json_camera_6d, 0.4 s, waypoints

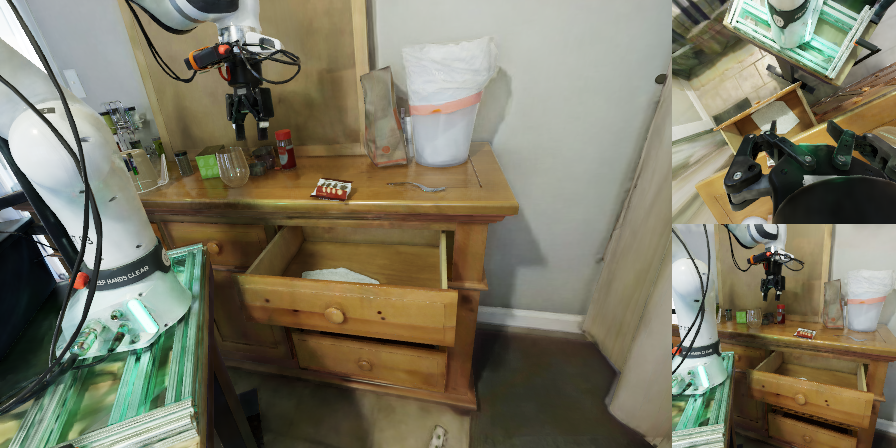R -189 -186 733, 4 96 29, -71 -18 68, 87. Camera 354, -11 -87 -47
{"arm": {"position": [-0.189, -0.186, 0.733], "rotation": [-0.701, 0.227, -0.676, -0.712, -0.176, 0.679], "gripper": 0.087}}

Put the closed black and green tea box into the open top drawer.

{"arm": {"position": [-0.267, -0.246, 0.872], "rotation": [-0.494, 0.335, -0.803, -0.867, -0.112, 0.486], "gripper": 0.087}}
